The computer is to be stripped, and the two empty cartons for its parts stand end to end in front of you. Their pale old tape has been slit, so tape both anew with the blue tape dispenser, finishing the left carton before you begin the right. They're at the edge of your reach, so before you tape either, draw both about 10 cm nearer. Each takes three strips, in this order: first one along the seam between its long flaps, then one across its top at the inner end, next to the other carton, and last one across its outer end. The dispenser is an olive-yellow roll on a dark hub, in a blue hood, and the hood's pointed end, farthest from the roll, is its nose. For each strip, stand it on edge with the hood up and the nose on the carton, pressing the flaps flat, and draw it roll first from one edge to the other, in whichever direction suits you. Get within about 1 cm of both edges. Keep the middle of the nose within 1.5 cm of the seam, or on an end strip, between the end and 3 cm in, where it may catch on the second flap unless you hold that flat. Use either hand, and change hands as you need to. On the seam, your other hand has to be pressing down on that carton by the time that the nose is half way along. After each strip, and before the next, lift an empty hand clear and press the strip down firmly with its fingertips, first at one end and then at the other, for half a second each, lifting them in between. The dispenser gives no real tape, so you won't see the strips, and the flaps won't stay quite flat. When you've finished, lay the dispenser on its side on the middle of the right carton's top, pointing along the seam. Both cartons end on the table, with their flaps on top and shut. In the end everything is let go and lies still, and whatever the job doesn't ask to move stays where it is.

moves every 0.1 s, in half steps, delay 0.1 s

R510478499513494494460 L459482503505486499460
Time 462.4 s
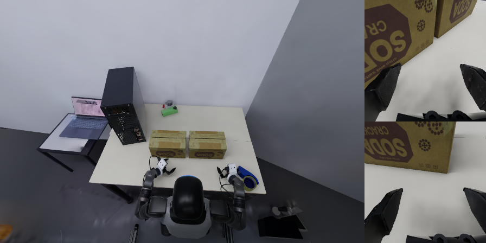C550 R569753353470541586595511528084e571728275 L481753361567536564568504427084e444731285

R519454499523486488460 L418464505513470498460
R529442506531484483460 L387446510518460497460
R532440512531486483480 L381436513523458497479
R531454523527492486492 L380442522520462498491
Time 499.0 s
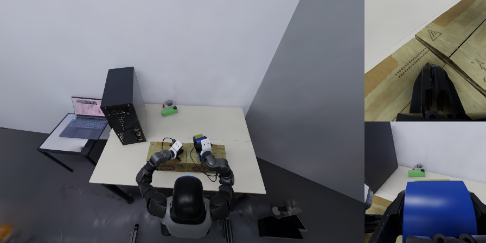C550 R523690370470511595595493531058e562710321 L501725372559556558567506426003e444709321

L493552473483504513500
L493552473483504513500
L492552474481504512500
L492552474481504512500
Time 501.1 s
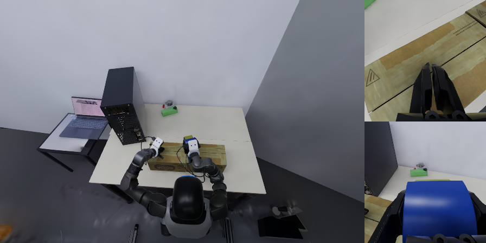C550 R504693370479513597597495522058e544711325 L464719372540567563584503445003e430695308

R426510503502516497490 L383490510504474500500
R453506500504512498490 L411508510504484500500
R479500499503508499490 L438526507504492500500
R500494500504504500490 L469538505
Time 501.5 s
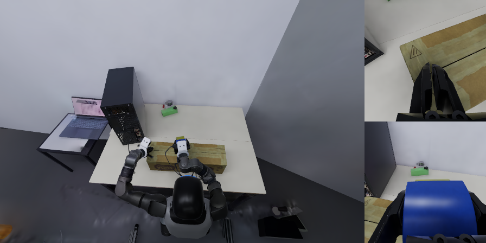C550 R495695370487513598599493514058e535710326 L449723373533566567589501455003e427693302

R497492498 L484534504
R493492496e481508493 L491544492
R495492497e477510491 L490566473
R499492497 L491560472
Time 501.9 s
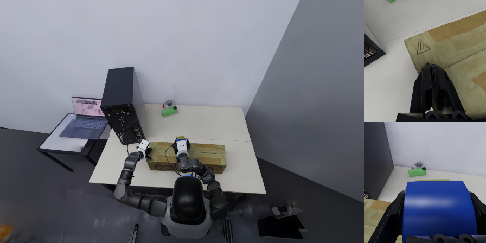C550 R494695370486512598599494515058e534711325 L447725374534557574588507454003e426696298

R504494500 L492552474487498502500
L490554473478496501500
R497500498 L490552473478496501500
L490552473478496501500
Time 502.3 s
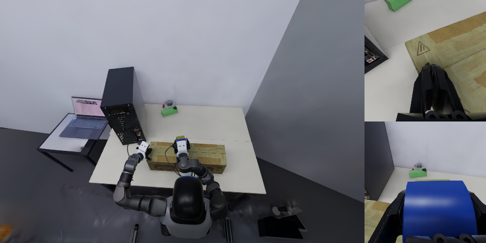C550 R495694370487511599599493514058e533712325 L447725374535556576588508454003e425696296

L490554473476496502500
L490552473476496502500
L488556472476496502500
L490556473478496501500
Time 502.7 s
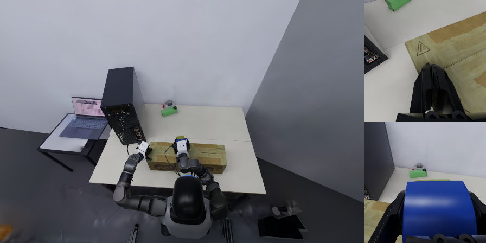C550 R495694370487511598599493514058e533712325 L447725374534556575588508454003e425696296

L490554473478496501500
L490552473478496501500
L490552473477496503500
L490554473477496503500
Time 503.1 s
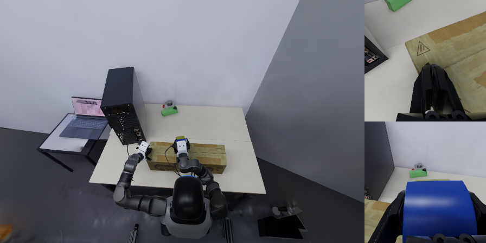C550 R495695370487512598599493514058e533712325 L447725374534556576588508454003e425696297

L494522490478496501500
L498494503476496502500
L496470500478496501500
L492444498487496502500
Re482510492 L522462494494508506500
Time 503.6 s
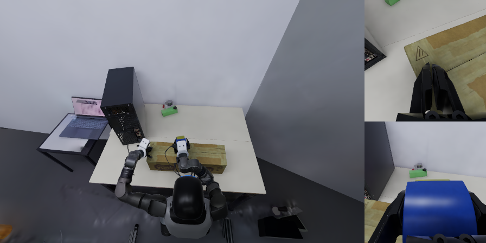C550 R495695370487512598599493514058e532712324 L448718375534563570588504453003e427694303

Re478512490 L557490498498518511500
L583512500501526514500
R505498503 L590510504504530516500
R504510500501508498490 L589508506506530517500
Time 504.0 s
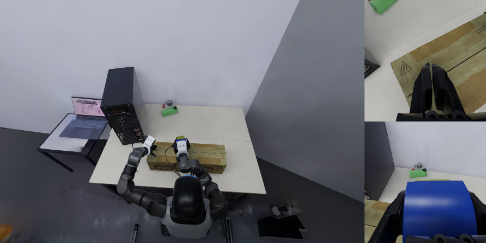C550 R495694370487511599599493513058e530714323 L461717376541563566581509441003e429693308

R507522500500512500490 L588510505506530517500
R513530501500518500490e474530473 L567528505503518511500
R513530501500520500490e472530469 L545546503500506507500
R510518499500514500490 L518552501
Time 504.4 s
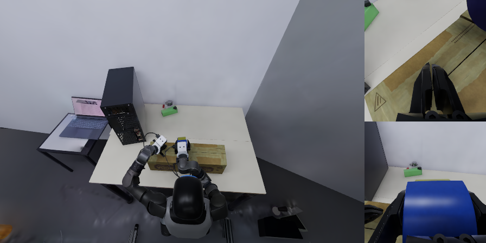C550 R496699370495512599600494506058e529716321 L474721376545565562572515432003e433696313

R512510500502508497490 L509546501
R499512497 L498546492
R498512496e487516483 L494552483
R498506496e484512484 L491546481
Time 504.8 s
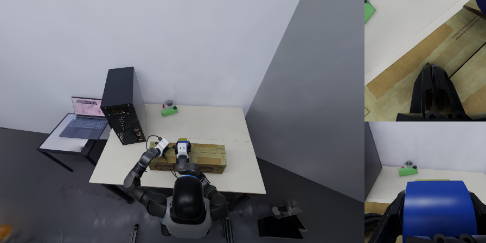C550 R498701371500511599600492501058e528719319 L475726377546560566572518433003e433700312

R499502497 L491542481490500506500
L491544481484498507500
R497502498 L490542482484498507500
R497504498 L490542482484498504500
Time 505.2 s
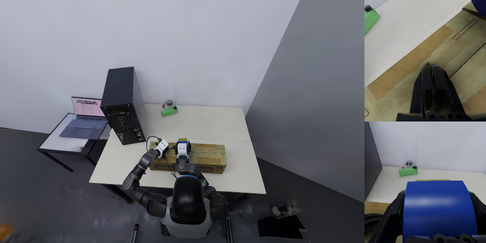C550 R498701371499511599600492502058e526720317 L475726377546558567572520433003e432701310

R497502498 L491544481484498504500
L491542481484498504500
L491542481483498506500
L491544481483498506500
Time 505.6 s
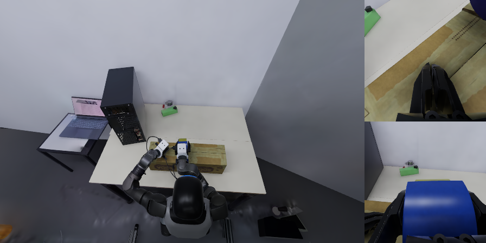C550 R497701370499511599600492502058e526720317 L475726377546557568572520433003e432701310

L490544482483498506500
R500504500 L490542482483498506500
R500508500 L491544481483498506500
R500508500 L491542481483500506500
R498506499 L490542482483498506500
R498506499 L490542482483498506500
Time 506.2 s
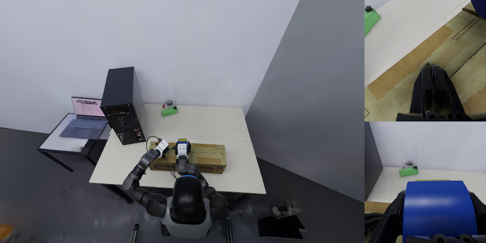C550 R498701370500511599600493501058e526720317 L475726377546557568572521433003e432701310

R500508500 L490542482484498504500
R500506500 L491542481484498504500
R497506501 L491542481483498506500
R497506501 L491542481483498506500
R497506501 L490544482483498506500
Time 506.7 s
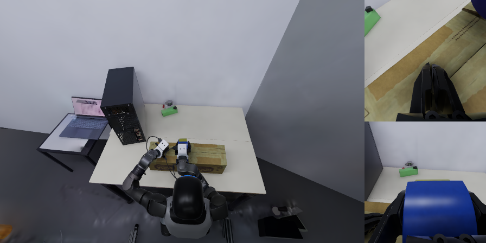C550 R498701370500510599600493501058e526720317 L475726377546557568572521433003e432701310

R500506500 L490544482483498506500
R500506500 L490542482483498506500
R502500513500500500490 L491542481483498506500
R504492525503502499490 L491542481483498506500
R503490541507502500490 L491542481484498504500
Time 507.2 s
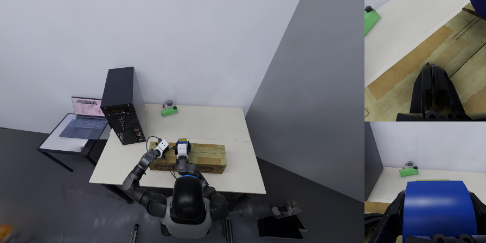C550 R497701371498510599600493503058e527719318 L475726377546557568572521433003e432701310

R512490551509506501490 L490542482483498506500
R514494564509508501490 L490542482483498506500
R513498573507508500490 L490544482481498505500
R513498580507508500490 L491542481482500503500
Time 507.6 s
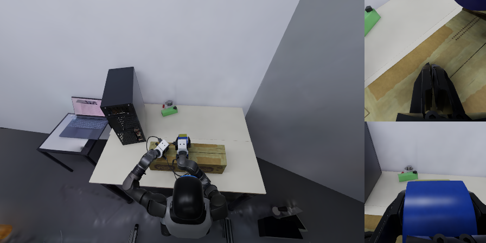C550 R498700381501505600600493499058e529717321 L475726377546558567572521433003e432701310

R516494584504508500490 L491542481484500504500
R515486616507506500490e498446531 L491542481483498506500
R517484645507506500490e496428539 L491542481483498506500
R528486621507510500490 L491544481483498506500
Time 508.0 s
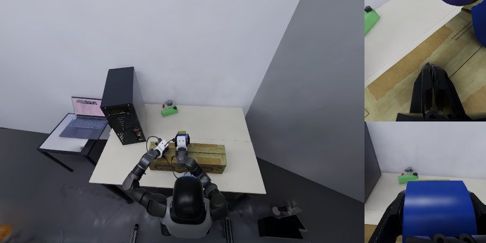C550 R498700394501505600600491499058e529713323 L475726377547557567572520433003e432701310

R521494559506506506490 L490542482483498506500
R511498541 L490542482483498506500
R510502538 L491544481483498506500
R509502533 L491542481484498504500
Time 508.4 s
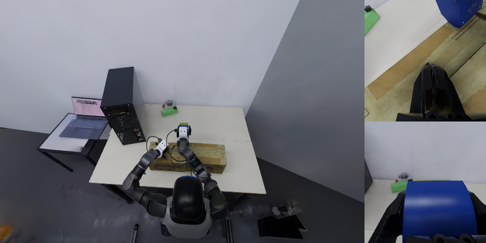C550 R500699403503502600600493497058e528705326 L475726377546558567572520433003e432701310

R507500523 L490542482484498504500
R508504518 L491544481483498506500
R506502517501502498490 L491544481483498506500
R507502520 L491544481483498506500
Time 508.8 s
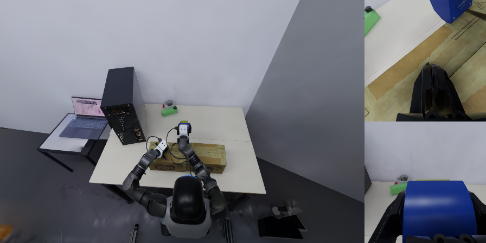C550 R500699406503502600600494497058e526702327 L475726377546557568572521433003e432701310

R507502520 L491544481483498506500
R504500516 L490544482483498506500
R504498509 L490542482483498506500
R502496504 L490542482483498506500
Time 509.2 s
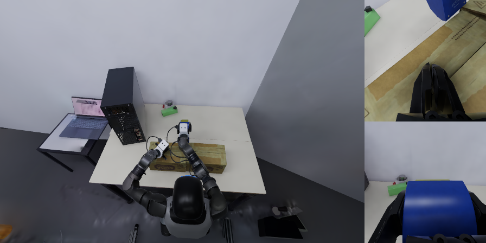C550 R500700409504502600600493496058e525699327 L475726377546557567571521433003e432701310

R502494501 L490542482484498504500
R502492501 L490542482484498504500
R500500500 L490542482484498504500
L491542481483498506500
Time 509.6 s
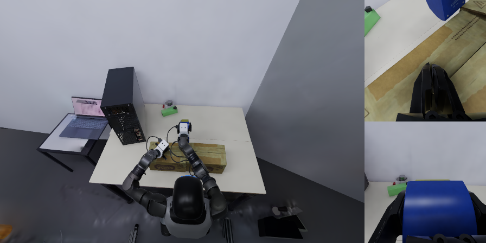C550 R500700409504502600600493496058e525698327 L475726377546557567571521433003e432701310

L491542481483498506500
L491544481483498506500
L490544482483498506500
L490542482483498506500
L490544482483498506500
L490542482483498506500
L490542482484498504500
L490542482484498504500
L490542482484498504500
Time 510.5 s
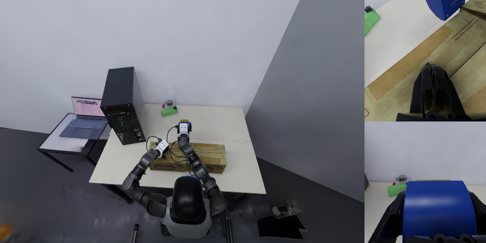C550 R501700409504502600600493496058e525698327 L475726377547557567571521433003e432701310

L491542481483498506500
L491542481483498506500
R499468495 L495520492483498506500
R498436487 L498496503483498506500
R475450464491498504490 L499468502484498504500
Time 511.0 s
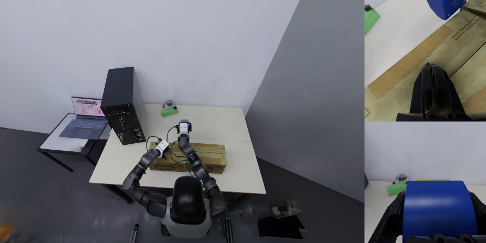C550 R501700408504506600600491496058e524698327 L475726377545562564571519432003e432699311

R451464446486496508490 L496440500490498501500
R431488432481494509490 L463444497502490489540
R432500430477496507490 L425466493508480479540
R436506432477498507490 L408464495516474472540
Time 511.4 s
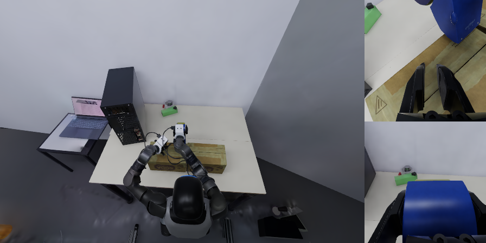C550 R491699397502519598600494499058e521699326 L468719376542563565576514437036e432695311

R437506433476500509490 L418438501527474470540
R437502433476500509490 L423424501532470470536
R437504433476498509490 L423418501533466471520
R451518457480500507490 L426408500534462474506
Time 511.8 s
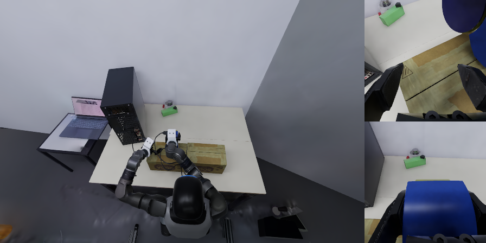C550 R478703383500538593600497502058e514697322 L452712376535546582590507457083e426696298

R462530478484500504490 L425402498533462475500
R481526496494504503490 L453426498524476484500e497514485
R490520501 L480452498515490490500e499512497
R496502502504502505490 L496484500504496498500
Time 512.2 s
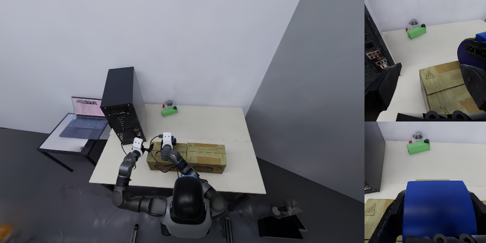C550 R475709381501545590600498500058e511696320 L445702376528532590595501470083e425698294

R498492503505500503490 L496496500
R499494502
R497494501
R497494501
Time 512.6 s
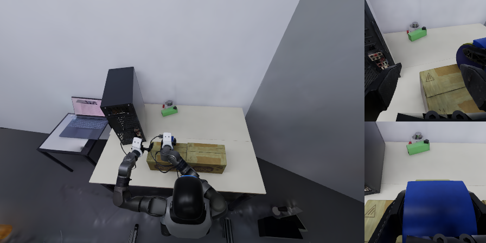C550 R475709382501543590600498500058e511697320 L444701377527532591596502471083e425698294

R499496502
R499496502
R499496502
R499496502
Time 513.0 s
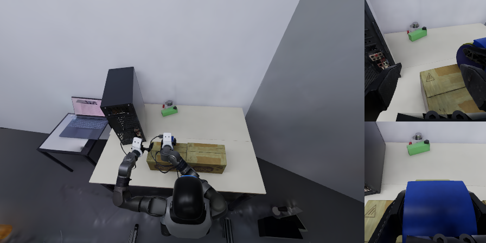C550 R475709382501543590600498500058e511697320 L444701377526532591596503471083e425698294

R499496502
R499496502502500501527
R499496502502500501527
R502496501502502501521
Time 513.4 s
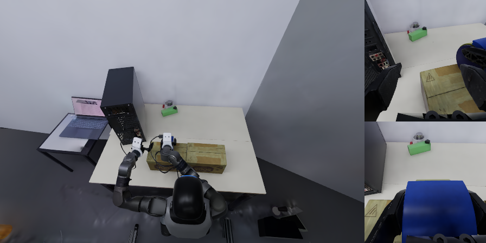C550 R475709382500543590600499501080e511697320 L444701377526532591596503471083e425698294

R502494501
R500494500
R500494500
R498494499
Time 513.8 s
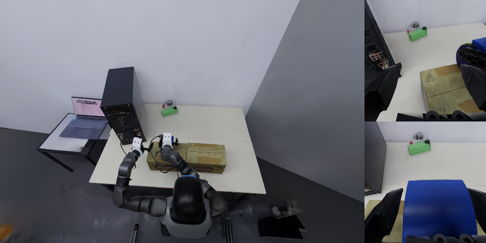C550 R475709382500543590600499500083e511697320 L444701377526532591596503471083e425698294

R499456490514500499500
R498418480526500499500
R496406472533498499500
R499420467533498499500
R542456480513472498460
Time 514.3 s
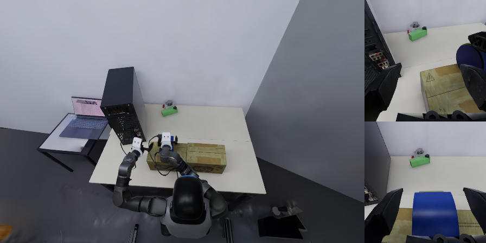C550 R476695378499526596600499501077e515700322 L444701377526532591596503471083e425698294

R587484493492444498460
R599514498476426493460
R576530489471416490460
R543566486463418483470 L528498500503496499500
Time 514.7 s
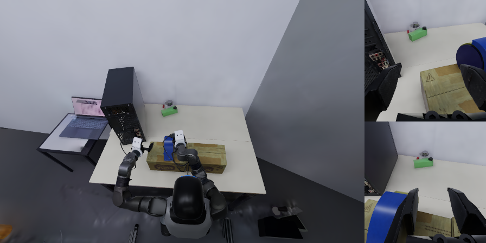C550 R494696379471535589595496532022e528703326 L444701377526532591596503471083e425699295

R530592488458422480486 L554496499505490499500
R514616485455424478500 L581494497508490495500
R515622490456428476500 L584496496506488497500
R512596495470454487500 L584500496505488496500
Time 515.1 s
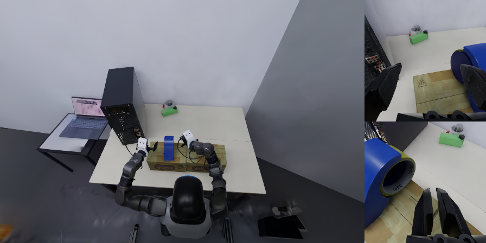C550 R502712378444560557570497572005e547699329 L454699377519527594598504479083e427702298

R513572501486478496500 L584502496505488496500
R504550500495494504500 L583504498503488495500
R504536505 L583504498504488498500
R511544493 L581506497502486497500
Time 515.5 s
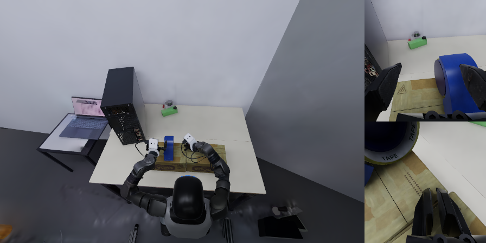C550 R504723378441565548562500578005e553699328 L468697377511522597599504488083e431705307

R526564480 L581508497502486497500
R527560479495502501500 L555510497501492498500
R526554480485504494500 L527510497
R525554482478506490500 L505504499
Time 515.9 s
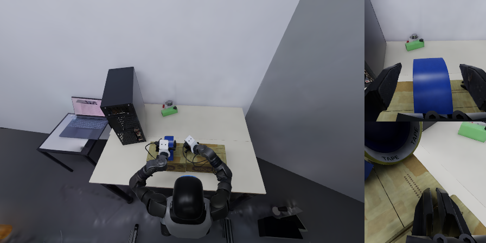C550 R503724378435555553561495579005e556704326 L477698377506521598600504494083e437707315

R526554483477506491500 L506500501
R526554483477506491500 L506498501
R525554482477506491500 L506498501
R526554483477506491500 L504498500
